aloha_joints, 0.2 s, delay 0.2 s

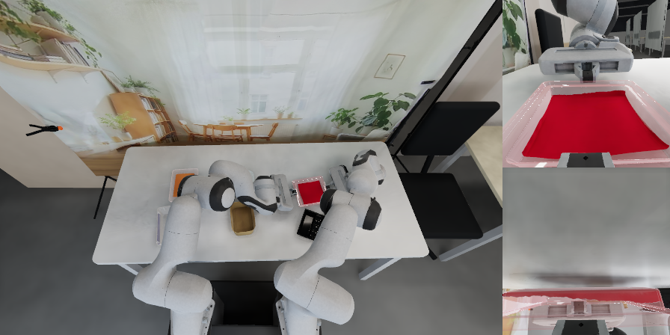R joints -27 72 -14 -60 55 67 72, 558 -428 41, -18 93 -32, -98 -20 -4, 0. L joints -10 56 -27 -98 -111 142 -148, 531 -245 37, 18 -93 -32, -98 -17 -6, 0. Camera -148 -40 1255, 57 2 -82, 2 -100 -1
[-0.183, 0.983, -0.473, -1.711, -1.938, 2.475, -2.589, 0.00, -0.472, 1.254, -0.248, -1.048, 0.958, 1.175, 1.257, 0.00]

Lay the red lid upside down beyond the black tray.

[-0.212, 1.018, -0.477, -1.635, -1.912, 2.517, -2.646, 0.00, -0.448, 1.261, -0.243, -1.037, 0.961, 1.212, 1.256, 0.00]
